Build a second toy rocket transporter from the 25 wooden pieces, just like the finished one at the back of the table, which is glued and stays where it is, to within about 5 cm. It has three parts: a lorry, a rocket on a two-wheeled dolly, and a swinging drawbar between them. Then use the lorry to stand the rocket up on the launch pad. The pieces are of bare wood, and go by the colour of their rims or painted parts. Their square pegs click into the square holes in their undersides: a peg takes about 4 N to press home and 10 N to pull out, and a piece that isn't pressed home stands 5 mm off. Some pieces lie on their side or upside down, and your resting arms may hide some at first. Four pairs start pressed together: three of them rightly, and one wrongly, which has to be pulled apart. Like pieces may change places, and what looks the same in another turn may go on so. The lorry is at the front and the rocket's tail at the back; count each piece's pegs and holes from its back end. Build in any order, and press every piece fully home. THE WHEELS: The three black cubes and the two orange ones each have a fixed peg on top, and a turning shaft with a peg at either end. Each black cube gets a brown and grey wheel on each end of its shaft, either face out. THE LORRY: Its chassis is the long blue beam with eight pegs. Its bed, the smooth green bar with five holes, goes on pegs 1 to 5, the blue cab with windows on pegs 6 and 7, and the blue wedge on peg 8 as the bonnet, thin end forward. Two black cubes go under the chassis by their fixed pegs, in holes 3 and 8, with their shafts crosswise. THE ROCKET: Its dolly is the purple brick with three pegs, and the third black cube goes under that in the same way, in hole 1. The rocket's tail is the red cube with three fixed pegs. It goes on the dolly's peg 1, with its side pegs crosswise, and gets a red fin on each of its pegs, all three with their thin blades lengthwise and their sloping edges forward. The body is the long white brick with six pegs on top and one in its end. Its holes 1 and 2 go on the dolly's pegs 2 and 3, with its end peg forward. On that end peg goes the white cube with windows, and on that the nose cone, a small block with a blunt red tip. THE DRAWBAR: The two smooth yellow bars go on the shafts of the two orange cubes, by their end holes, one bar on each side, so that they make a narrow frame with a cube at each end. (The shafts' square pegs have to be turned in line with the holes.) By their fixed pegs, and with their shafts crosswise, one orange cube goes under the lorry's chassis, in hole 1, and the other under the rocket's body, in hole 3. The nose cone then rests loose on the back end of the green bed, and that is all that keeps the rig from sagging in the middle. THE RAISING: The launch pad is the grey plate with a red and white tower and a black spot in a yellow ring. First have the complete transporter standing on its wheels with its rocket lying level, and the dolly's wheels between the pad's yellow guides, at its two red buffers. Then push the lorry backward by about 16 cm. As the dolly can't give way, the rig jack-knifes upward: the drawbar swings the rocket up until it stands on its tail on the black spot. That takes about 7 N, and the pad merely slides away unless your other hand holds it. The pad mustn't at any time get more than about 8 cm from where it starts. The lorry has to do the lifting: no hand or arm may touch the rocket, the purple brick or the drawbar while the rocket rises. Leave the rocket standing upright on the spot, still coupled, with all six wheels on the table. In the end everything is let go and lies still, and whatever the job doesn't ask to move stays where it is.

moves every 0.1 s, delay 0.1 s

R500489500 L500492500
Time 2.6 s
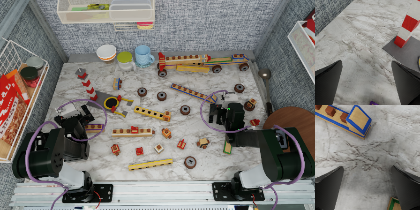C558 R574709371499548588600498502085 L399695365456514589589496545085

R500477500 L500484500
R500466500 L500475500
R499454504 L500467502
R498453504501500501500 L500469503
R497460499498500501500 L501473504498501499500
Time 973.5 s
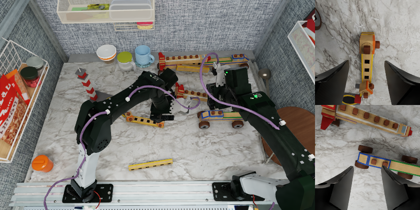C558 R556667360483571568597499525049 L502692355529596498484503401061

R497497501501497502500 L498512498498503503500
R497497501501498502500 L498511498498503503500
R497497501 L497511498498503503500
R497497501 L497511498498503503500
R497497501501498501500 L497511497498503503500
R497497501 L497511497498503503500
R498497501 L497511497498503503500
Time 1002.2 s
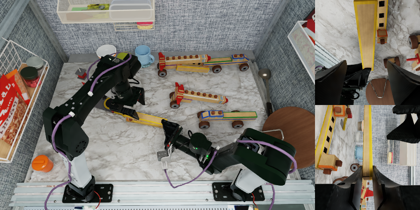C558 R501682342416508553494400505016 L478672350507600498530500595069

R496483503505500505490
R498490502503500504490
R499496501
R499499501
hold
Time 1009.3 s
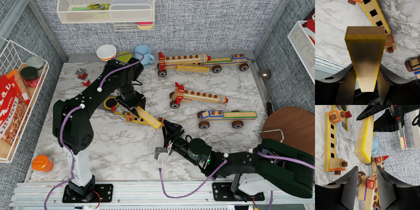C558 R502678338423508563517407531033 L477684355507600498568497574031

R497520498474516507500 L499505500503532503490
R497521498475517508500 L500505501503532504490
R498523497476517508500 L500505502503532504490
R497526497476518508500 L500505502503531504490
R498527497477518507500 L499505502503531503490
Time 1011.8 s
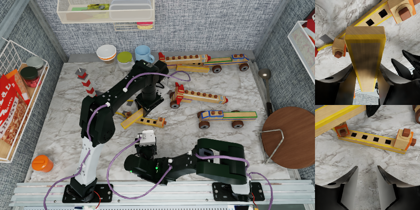C558 R483700335489518598599506510033 L482689358498600500560502420032

R507504498502502497500 L502506505501531504490
R508503498501502496500 L502505505501531503490
R509505497501502494500 L502505505501531503490
R509507497501501493500 L501506505500531503490
R509507497501501492500 L501507505500531503490
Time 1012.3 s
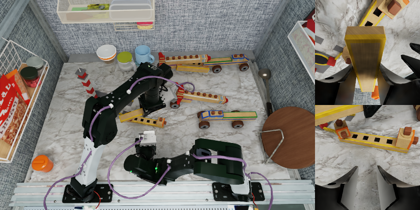C558 R482699336489516598599510509033 L483690359496600501532502405032

R509507497500501492500 L501508505500531504490
R510508497500501491500 L501509504500532504490
R510508497500501491500 L501509504500532504490
R510508497500501490500 L502513502500528503490
R510508497500501490500 L503513502501523502490
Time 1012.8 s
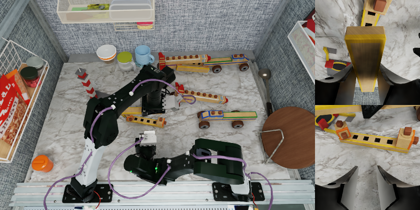C558 R482699336489516598599511509033 L484692360494600500499500400032

R510508497500501490500 L503513502502517502490
R510508497500501490500 L504509502503511500490
R510507497500501491500 L504507502503507500490
R509507497500500491500 L504508501503505499490
R507506497500500492500 L503508500503503500490
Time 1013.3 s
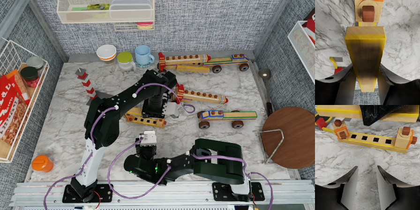C558 R483700336490516598599510508033 L484696360492600500483498401032

R507506497500500492500 L503508500503503500490
R507506497500500493500 L502504500503502500490
R507506497500500493500 L502502501503502499490
R507506497500500493500
R507506497500500492500
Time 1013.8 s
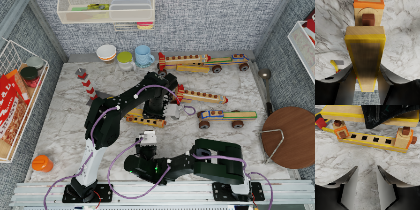C558 R483700336490516598599510508033 L485699360492600500482499402032

R507506497500500492500
R507506497500500493500
R507506498500500494500 L499498500
R507505498500500494500 L501495501
R507505498500500494500 L501493501
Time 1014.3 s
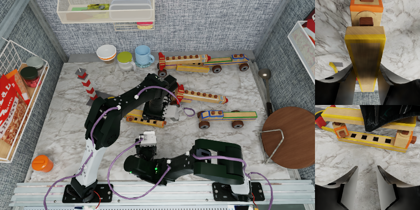C558 R483700335490516598599509509033 L485701359491600500481499402032

R507505498500500494500 L501492501
R507505498500500494500 L500492501
R507505498500500494500 L501492500
R506505498500500494500 L500493500
R506505499500500495500 L501493500
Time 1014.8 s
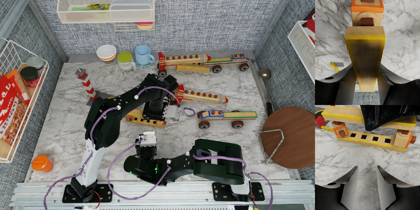C558 R483700335490517598599508509033 L485700359492600501481499402032

R505504500500500496500 L500493500
R505504500500500497500 L500492500
R504504500500500497500 L500493500
R504504500 L500492500
R504504500 L500493500
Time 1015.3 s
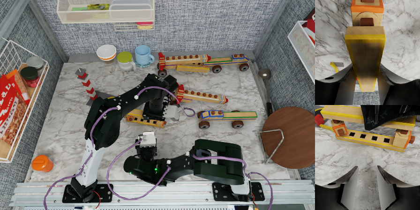C558 R483700335490517598599506509033 L485700359492600501481499402032

R504504500 L500493500
R504504500 L500493500
R504503500 L500493500
R504503500 L500493500
R503503500 L500493500
R502502500 L501495500
R502502500
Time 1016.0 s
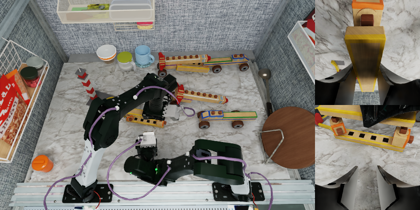C558 R484701335491517598600504509033 L485699360493600502481501402032

R502502500
R502502500
R502502500
R502502500
hold
hold
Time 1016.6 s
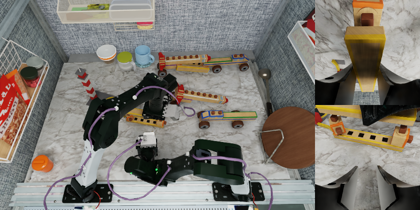C558 R484701335491517598600504509033 L485698360493600503480501402032

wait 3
L502502499
L504504497499501500490
L504505497
L504507497
L502508498
L501510499
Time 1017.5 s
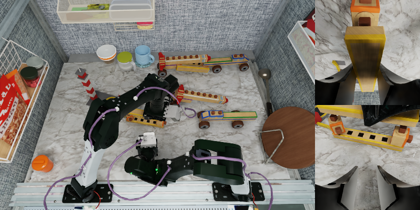C558 R485701335491517598600503509033 L486698359493600503479501402032

L500510500
L500509499
L500508500
L500508499
L500508499
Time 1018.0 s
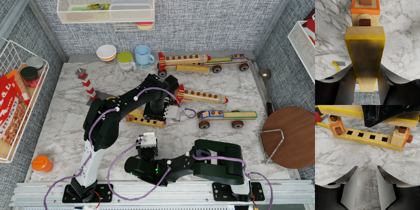C558 R485701335491517598600503509033 L486699359493600503479502402032

L500507499
L500507499
L500507499
L500507499
L500507499
L500507499
L500506500
L500505500
L500504500
L499504500
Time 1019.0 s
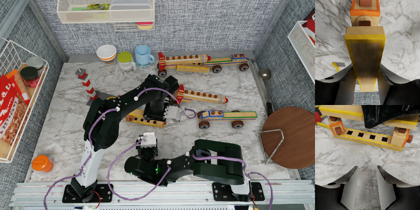C558 R485701335491517598600503509033 L486700359493600503479502402032

L499504500
L499504499
L499504499
L499504499
L499503500
L500503500
L500503500
L500503500
L500503500
L500503500
L500503500
L500502500
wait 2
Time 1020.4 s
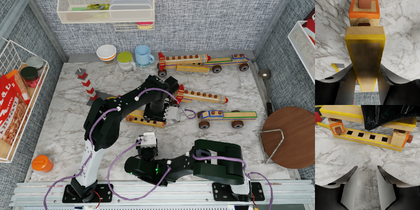C558 R485701335491517598600503509033 L486701359493600502479501402031

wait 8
L501498501
L501499501
hold
hold
L500499501
L500499501500499499490
hold
hold
hold
hold
L501499501
L501499501500498499490
hold
hold
hold
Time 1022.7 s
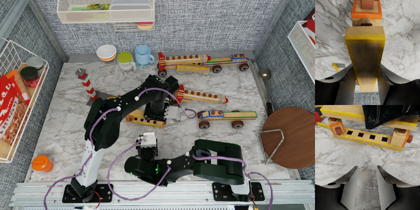C558 R485701335491517598600503509033 L487700359493600503480502402031

hold
L499501500
L499502500
L499502500
L498502500
L498502500
L498502500
L498502500
L498502500
L498502500
L498502500
L498502500
L498502500
L498502500
L499502499
L499501499
hold
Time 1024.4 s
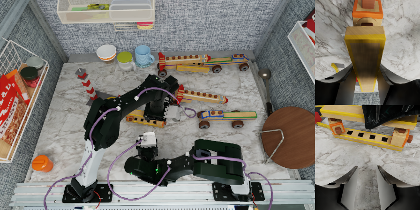C558 R485701335491517598600503509033 L487701359494600503481501402031

hold
L499507498499500502490
L498512498497500503490
L498514497497500503490
L498514497497500503490
L500512497
L501513496497500500490
L502517496496500500490
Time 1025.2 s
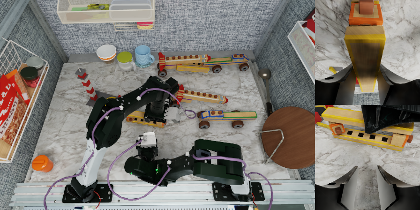C558 R485701335491517598600503509033 L486704359492600500481499402031

L503521495496500500490
L504524494495500499490
L505528493494500499490
L506532492493500498490
L507534491493500498490
L508536491492500497490
L509539490491500497490
L509539490491500497490
L509539490491500497490
L509539490491500497490
L509539490491500497490
L507531492493500497490
L505523494495500498490
L504516495497500498490
L502508497498500499490
L500501499500500500490
L499494501502500500490
L499494501
L499494501
L499494501
L499494501
L499494501
L499494501
L499495501
L499495501
L499495501
L499495500
L499495500
L499495500
L500495500
R503497498500501500520 L500482500
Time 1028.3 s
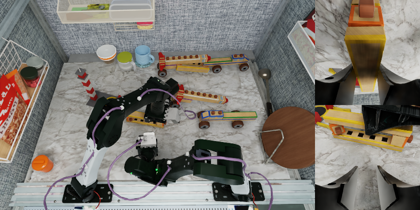C558 R485701335491517598600503509033 L486705359491600500481499402031

R507495495499502500520 L500469500501499499490
R509492492498503500515 L503459506505494493490
R510487490498503502500 L506452511510489487490
R508480489498503504500 L506454513513485483490
R506475490499503506500 L508458514514484481490
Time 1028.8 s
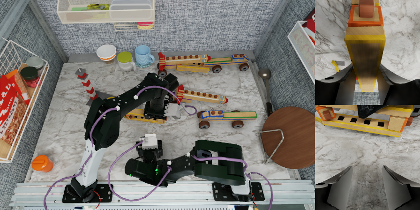C558 R488704333494520598600498507053 L486697361496600505486504401031

R506475491499503506500 L511466514513483480490
R507478492499504505500 L513474514512484479490
R509479492499504505500 L515478516511483478490
R509478492499504505500 L516477518512483477490
R511478492499504505500 L518473520514483476490
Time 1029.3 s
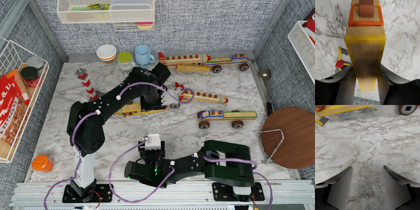C558 R491700330497523597600501503053 L487685364512597520509519402031

R511477492499504505500 L520471521515484475490
R511477492499504504500 L521470521515484474490
R512478492499505504500 L521470522515484473490
R514478492498505504500 L522470523515484472490
R516478492498505504500 L522470524515484472490
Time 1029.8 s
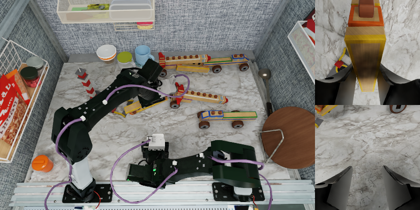C558 R495697328501526597600502499053 L488679368527589537533527410031

R520477492497506504500 L523469524515485471490
R521477491496506505500 L524468524515485470490
R523477491495507505500 L524468523515485469490
R527479490493508505500 L524467523515486469490
R534479491491511505500 L525466522515486468490
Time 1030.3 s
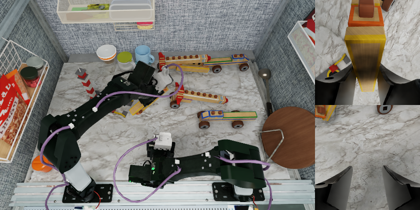C558 R502692326507528596599505491053 L491675370539576552557525422031

R540479492489513506500 L524465522515486468490
R547479496487517507500 L524465521514486468490
R552480499486519508500 L523464520514487468490
R545484501488517506500 L521465519513490473490
R545487502488518506500 L521466517513490473490
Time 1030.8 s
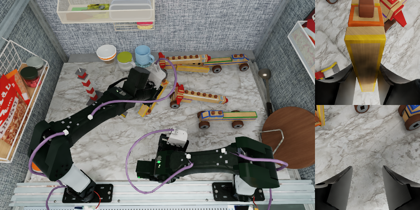C558 R515686325519539590596510475053 L494672372547561564574512434031

R547491502487518506500 L521466516513489472490
R540494501488515504500 L519468514513491476490
R544493502488517505500 L519468512512490474490
R547495501487518505500 L522466510513489471490
R539499499488514503500 L521466509512492475490
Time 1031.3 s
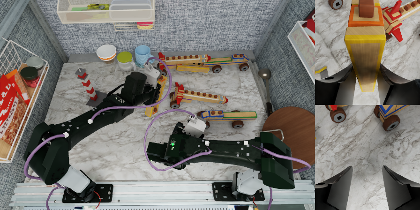C558 R527682329532551580588515455053 L496672374549549572583498445031

R543498500488516504500 L521467507512492473490
R543499499487516504500 L521466507511491471490
R549500501486520505500 L521471504511489468490
R553499503485522505500 L522474501509489467490
R551500503484521506500 L522474500509489466490
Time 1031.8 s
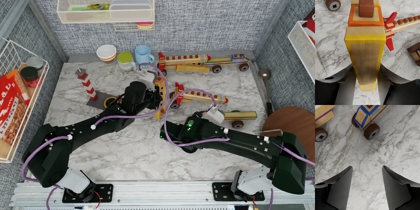C558 R542679334544562565572518433053 L499674372549537579587480455031

R547502503484520506500 L520474501509489465490
R543502507485520508500 L519478500508489465490
R539502510486519509500 L518483498507490466490
R534501515488519510500 L518490497505490467490
R530502520490519511500 L517495496504491468490
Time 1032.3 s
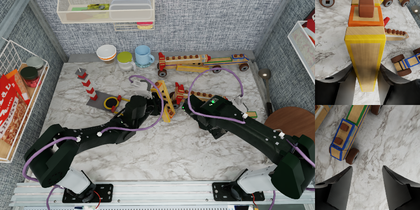C558 R562680339556573539545512412053 L503677368548524585583455466031

R516504515492512509500 L514490499505493474490
R514507518492511509500 L512488499505493475490
R515508521493512509500 L511487498506493475490
R513506521495511509500 L510486498506494478490
R517508525495513508500 L510493496505495480490
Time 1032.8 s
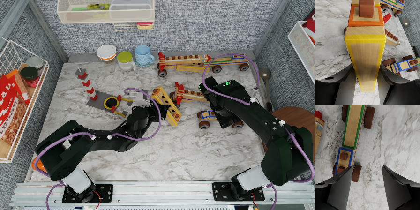C558 R572682347557580519524506403053 L505683365544517588574438475031

R514508525495512509500 L508493497504495481490
R512507526496511508500 L508490498505495481490
R513511522496510507500 L508492496504496483490
R509512515497507506500 L507492496504497484490
R505511513498506506500 L507491497505497484490
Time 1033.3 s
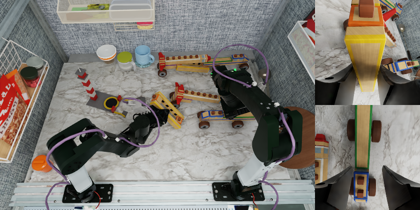C558 R580687356554584505506502400053 L505688362541514590568429480031

R501506509499503505500 L506489499505498487490
R500506507500502505500 L507490499505498488490
R498506504501500504500 L506490499505498489490
R499508503501500504500 L507491498505498489490
R499508500500500503500 L506494498505499490490
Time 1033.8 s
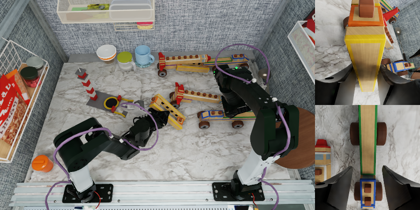C558 R582690360553585503502502400053 L506690362540512591563425482031

R499508497498500503500 L506494499505499491490
R499506496497500503500 L506493500505499492490
R499505495497500503500 L506493500505499492490
R499505495497500503500 L506493500505500493490
R499505495497500503500 L506493500505500493490
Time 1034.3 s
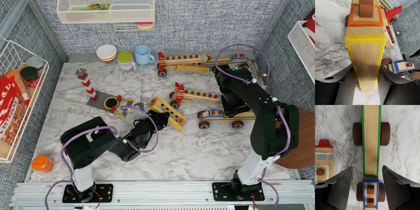C558 R582691360552585504502503400053 L506693361539511591561423483031

R499505495497500503500 L506492499505500494490
R499505495497500502500 L505492499505500495490
R499505495497500502500 L505492499504500495490
R499505495497500502500 L505492499504500495490
R499505495497500502500 L505491499504500495490
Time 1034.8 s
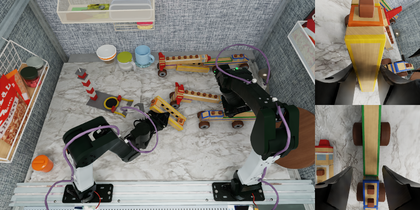C558 R582691360552585504502503400053 L506693361539510592560422483031

R499505495497500502500 L505492499504500495490
R499505495497500502500 L505492499504500495490
R499504495498499502500 L505492499504500495490
R499502496 L505491499504500495490
R499501498 L505492499504500495490
L505491499504500495490
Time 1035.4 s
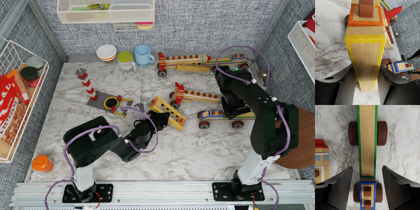C558 R581692359551586502502500400053 L506693361539509592560422482031

R500498501 L505491500504500496490
R500498501 L504491500504501496490
R500498501 L504491500504501496490
R500498501 L505491500504501496490
R500498501 L504491500504501495490
R500498501 L504491500504501495490
R500498500 L504491500504501496490
R500498500 L504491500504501496490
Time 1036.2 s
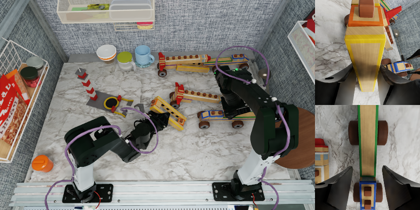C558 R581692359550586502503501400053 L506693361539509592560422482031

R500498500 L504491500504501496490
R503508500 L504494500503501496490
R504516500 L504496500503501496490
R505517500 L504497500503501496490
R504516503501501500500 L504499500503501496490
R503513506 L503499500503501496490
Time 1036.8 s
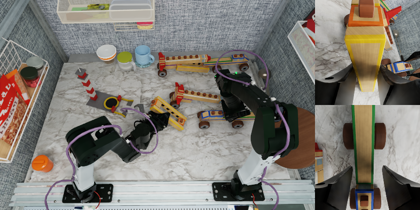C558 R583697358550586501502499400053 L506693361539508592559421482031

R503514505 L503500499503501497490
R503515503 L503500499503501498490
R502511502 L503500499502501498490
R501510502 L503501499502501498490
R501510502 L502502499
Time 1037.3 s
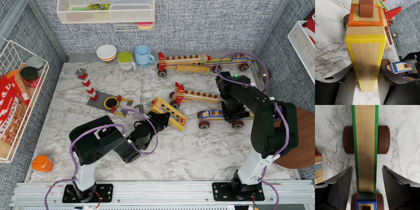C558 R584701359550586502502501400053 L506694361539507592558421481031

R502511501 L502502499
R502512501 L502502499
R501509502 L502502499
R500506502 L502502499
R500504502 L502502499
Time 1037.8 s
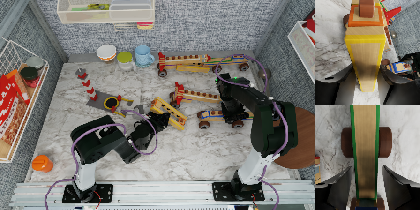C558 R584704359550586502502501400053 L506694361539506592557420481031

R500503501 L502502499
R500503500 L502502499
R500503500 L502501499
R500503500 L502501499
R500503499 L502501499
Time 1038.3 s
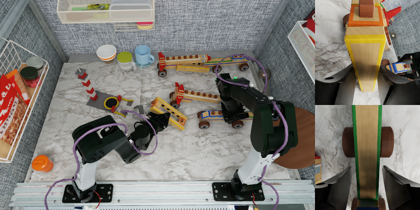C558 R584704359550586502502502400053 L507694361539505592556420481031

R500503499 L502501499
R500503499 L502501499
R500503500 L502501499
R500503500
R500502500
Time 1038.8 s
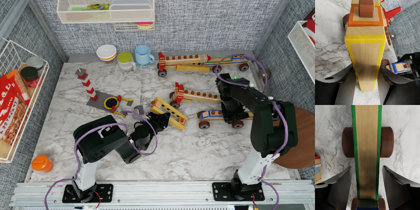C558 R584704359550586502502501400053 L507694361539504592556419480031

R500502500
hold
hold
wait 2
R500501500500500500460
R500501500500500500460
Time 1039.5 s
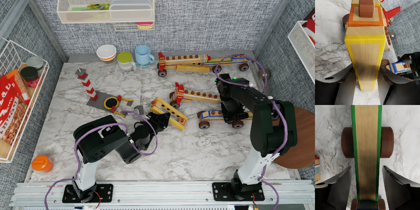C558 R584704359550586502502501400048 L507694361539504592556420480031

R500500500500500500460
R500500500500500500469
R500500500500500500469
R500500500500500500469
R500485500500499500490
R499471499499497501490
R495470498496491504490
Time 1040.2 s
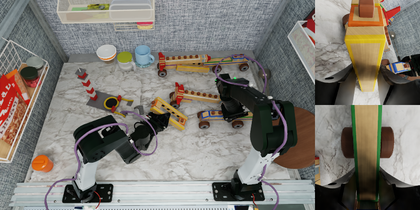C558 R584704359550586501502500400032 L507694361539504592556420480031

R491470497494484506490
R489476497494479508490
R487479494493476509490
R486479496495474510490
R486478497496473511490
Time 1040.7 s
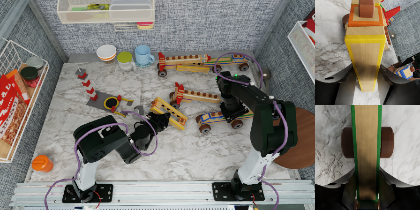C558 R581702357544590499521489403032 L507694361539504592556420480031

R486479497497473511490
R486481498497472511490
R486482498498472511490
R486483499499471511490
R486483499500471511490
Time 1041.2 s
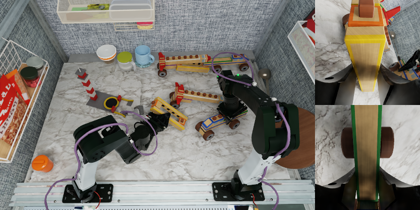C558 R577701354532595501551484416032 L507694361539504592556420480031

R486483499501471511490
R486485498501471510490
R486486497501471510490
R486486497501470510490
R486486498502470510490
